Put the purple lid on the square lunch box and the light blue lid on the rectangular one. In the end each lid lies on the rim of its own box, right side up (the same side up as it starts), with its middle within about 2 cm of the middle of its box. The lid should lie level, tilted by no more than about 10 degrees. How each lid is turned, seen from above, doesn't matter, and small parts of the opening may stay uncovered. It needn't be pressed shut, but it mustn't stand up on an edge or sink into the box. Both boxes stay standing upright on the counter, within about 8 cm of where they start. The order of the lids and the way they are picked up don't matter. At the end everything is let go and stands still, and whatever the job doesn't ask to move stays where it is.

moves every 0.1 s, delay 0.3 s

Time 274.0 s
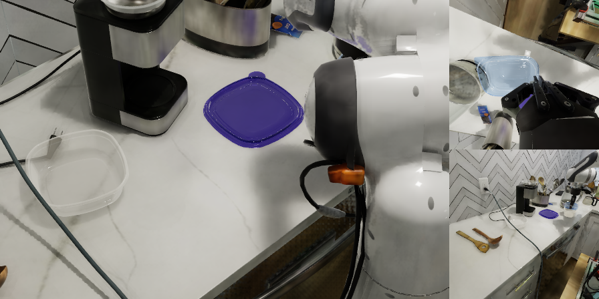C547 R553739502500600500454500411009e546636388

R500498497
R500498497
R500499498
R499499498
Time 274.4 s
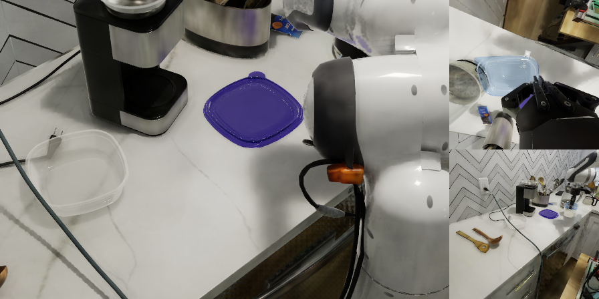C547 R553739502500600500454500411009e546636388

R499499498
R499499498
R499499498
R500499498
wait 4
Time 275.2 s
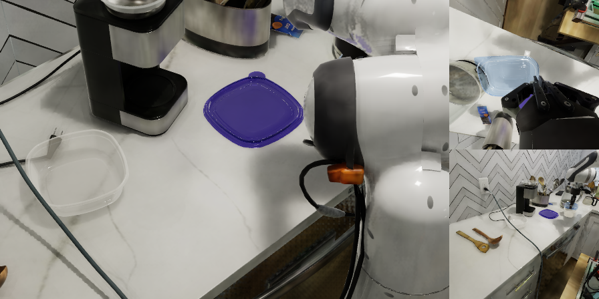C547 R553739502500600499454499411009e546636388

hold
hold
hold
hold
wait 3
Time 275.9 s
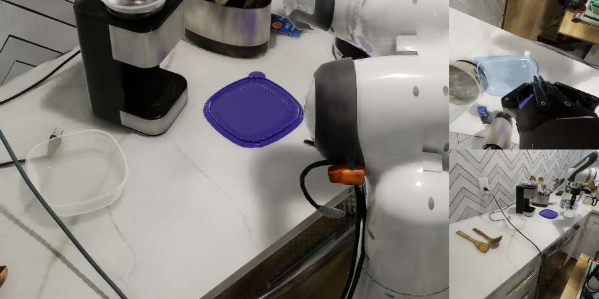C547 R553739501500600499454499411009e546636387

hold
R500504501
R500507501501499499492
R500508501
R500509503
R500509504
R500510505
R500511505
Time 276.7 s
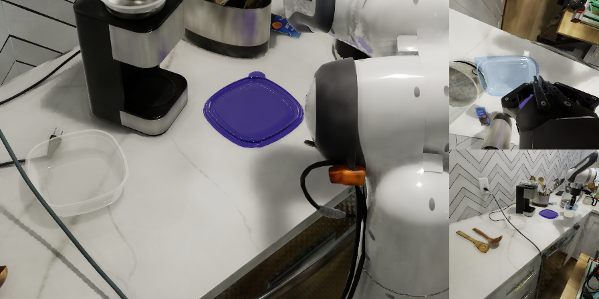C547 R553740500500600499454499411009e546636387

R500509506
R500507506
R500506507502499499525
R500505507502499499525
